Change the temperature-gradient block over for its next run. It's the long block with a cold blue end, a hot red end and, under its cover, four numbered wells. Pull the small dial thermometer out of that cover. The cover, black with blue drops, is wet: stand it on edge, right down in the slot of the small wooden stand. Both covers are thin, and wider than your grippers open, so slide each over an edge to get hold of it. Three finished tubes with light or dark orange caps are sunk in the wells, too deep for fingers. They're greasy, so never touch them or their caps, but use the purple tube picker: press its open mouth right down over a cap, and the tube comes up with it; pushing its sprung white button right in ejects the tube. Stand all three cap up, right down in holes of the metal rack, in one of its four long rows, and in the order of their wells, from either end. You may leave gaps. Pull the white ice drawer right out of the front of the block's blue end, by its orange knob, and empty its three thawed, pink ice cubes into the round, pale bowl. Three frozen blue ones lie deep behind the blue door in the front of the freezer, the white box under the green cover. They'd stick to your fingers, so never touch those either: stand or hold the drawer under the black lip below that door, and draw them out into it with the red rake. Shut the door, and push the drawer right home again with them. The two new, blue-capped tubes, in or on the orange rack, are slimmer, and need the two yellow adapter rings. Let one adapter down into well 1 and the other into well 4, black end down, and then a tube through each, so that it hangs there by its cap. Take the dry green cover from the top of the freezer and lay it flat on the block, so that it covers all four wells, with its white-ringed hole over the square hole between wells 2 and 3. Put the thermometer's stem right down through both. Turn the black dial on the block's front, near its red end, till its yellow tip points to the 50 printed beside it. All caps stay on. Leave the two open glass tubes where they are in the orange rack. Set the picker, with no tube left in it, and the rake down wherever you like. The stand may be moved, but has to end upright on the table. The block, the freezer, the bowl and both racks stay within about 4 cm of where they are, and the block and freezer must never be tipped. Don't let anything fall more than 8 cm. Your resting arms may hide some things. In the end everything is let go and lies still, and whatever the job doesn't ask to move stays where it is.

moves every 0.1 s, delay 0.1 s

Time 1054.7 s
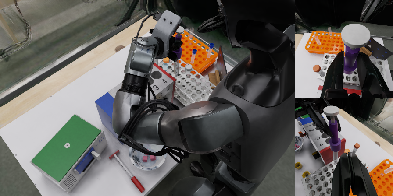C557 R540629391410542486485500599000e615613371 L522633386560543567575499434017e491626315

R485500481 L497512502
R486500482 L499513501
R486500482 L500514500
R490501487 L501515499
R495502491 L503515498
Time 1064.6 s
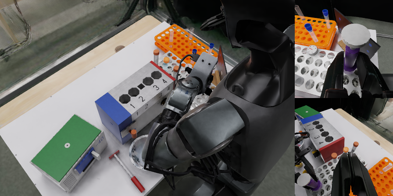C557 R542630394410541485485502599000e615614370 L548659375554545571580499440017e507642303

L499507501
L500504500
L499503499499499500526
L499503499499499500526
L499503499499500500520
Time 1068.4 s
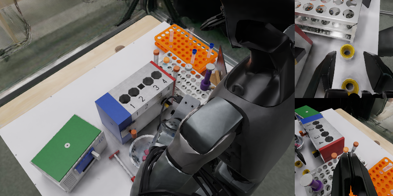C557 R542630394410541485485502599000e615614370 L534679349546561565582499442041e501635279

L500502497
L500503497
L499503497
L500502497
L499502497
L500502497
L500502497
L500502497
L500502497
L500502497
L500501498
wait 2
L501509503
L502516506
L501519507
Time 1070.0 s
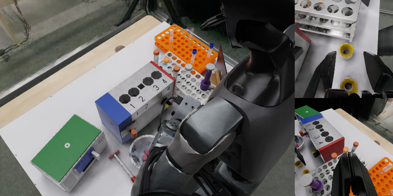C557 R542630394410541485485502599000e615614370 L534680349546561564582499442041e502635279

L501516506
L502514506
L502511505
L502509504
L502508504
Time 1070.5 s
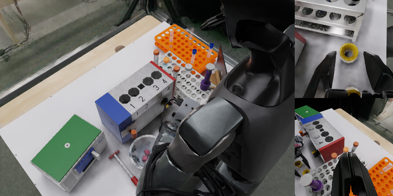C557 R542630394410541485485502599000e615614370 L535687351546561564582499443041e504639282

L503507505
L502507505
L502506505
L501504503
L501502502
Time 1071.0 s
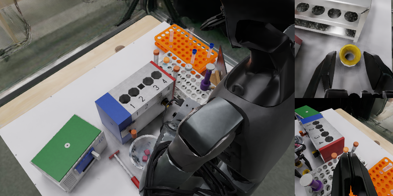C557 R542630394410541485485502599000e615614370 L536689353546561564582499443041e506640284

hold
hold
hold
hold
hold
hold
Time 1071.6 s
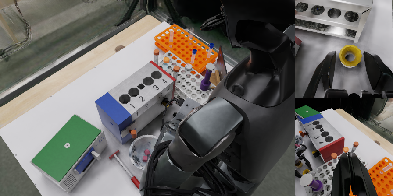C557 R542630394410541485485502599000e615614370 L536690353546561564582499442041e506640285

hold
L500499500500500500494
L500499500500500501494
L500500500500500500488
L500500500500500500488
L499500500500500500488
L499500500500500500488
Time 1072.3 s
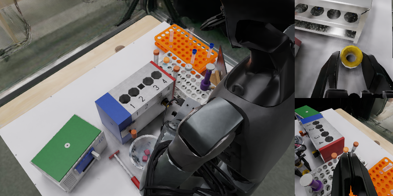C557 R542630394410541485485502599000e615614370 L536690353546561564582499442030e506640285

L499500500500500500494
L499500499499500500494
L500486500499500500494
L500473500500500500504
L496457501500499499500
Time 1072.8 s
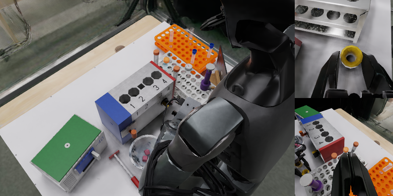C557 R542630394410541485485502599000e615614370 L536688353546562563581500441030e505640285

L491449501500499497500
L486443502499499497500
L484440502499500496500
L483440505498500497500
L481442507
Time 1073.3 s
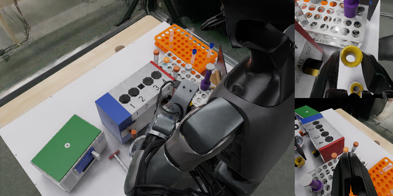C557 R542630394410541485485502599000e615614370 L531666354547561563581498442030e498634285

L479448514498499501500
L476454520497499503500
L474471525497499503500
L472487527497497502500
L473497528498496502500
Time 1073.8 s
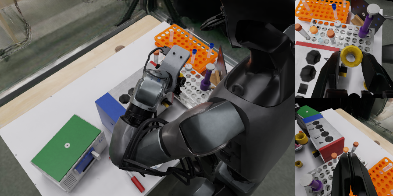C557 R542630394410541485485502599000e615614370 L521645363545563563581501441030e490629300

L474500529500497500500
L474503525501497499500
L475504521502497498500
L479501519502497498500
L482499516502497499500
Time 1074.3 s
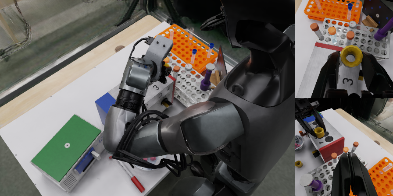C557 R542630394410541485485502599000e615614370 L512647373545563563582498443030e487625304

L487502511502498500500
L491504506
L494504505
L495505503
L495504504
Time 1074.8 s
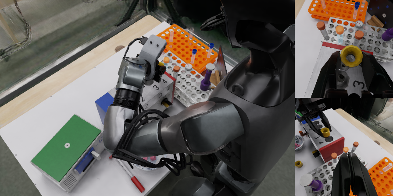C557 R542630394410541485485502599000e615614370 L509650376545563564583498444030e487625304

L495504503
L495503503
L495501503
L495498503
L496496503
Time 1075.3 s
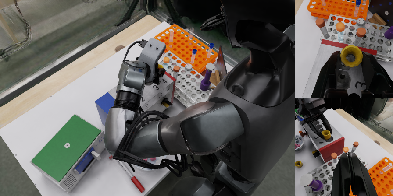C557 R542630394410541485485502599000e615614370 L509653376545563564583498444030e488626304

L496496503
L496496502
L496496502
L496496502
L496496502
L496496503
L496496502
L496497502
L497497502
L497497502
L497497502
L497497502
L497497502
L497497502
L497498502
L498499501
hold
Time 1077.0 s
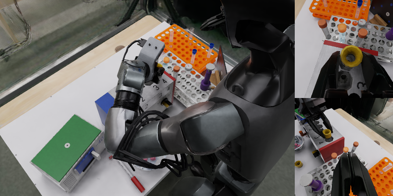C557 R542630394410541485485502599000e615614370 L508652376544562565583499444030e488626304

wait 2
L499501501499499500500
L499504501
L498506502498500501500
L499507502497500501500
L501506501
L501504499
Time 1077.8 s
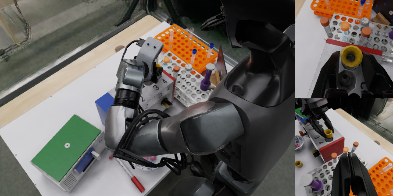C557 R542630394410541485485502599000e615614370 L507653377543564564584498445030e488626305

L501506499
L501508499
L502507499
L503509499
L503510499
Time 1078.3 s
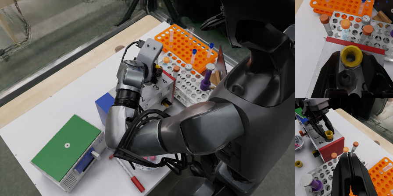C557 R542630394410541485485502599000e615614370 L507655377543564564584498446030e488626305

L502509499
L502505499
L502503499
L502503499
L502503499
